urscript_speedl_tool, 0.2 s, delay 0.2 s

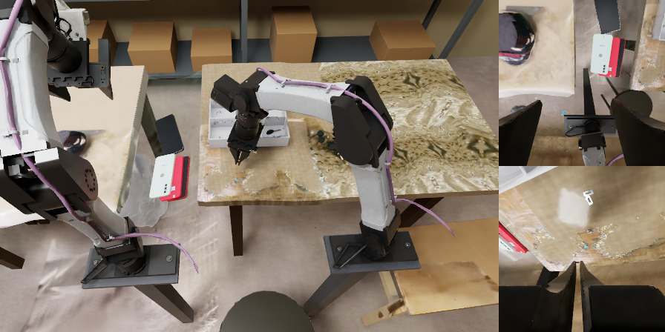R -20 710 492, -10 99 9, 94 12 -31, 5. L -340 473 498, -5 88 47, 100 1 8, 87. Camera 777, 1 83 55, 100 -1 0

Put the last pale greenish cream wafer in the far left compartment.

speedl(in_tool([0.118, -0.075, 0.004, 0.31, 0.20, -0.16]), a=5) # right
rq_move(255) # right
speedl(in_tool([0.000, 0.000, 0.000, 0.00, 0.00, 0.00]), a=5) # left
rq_move(0) # left
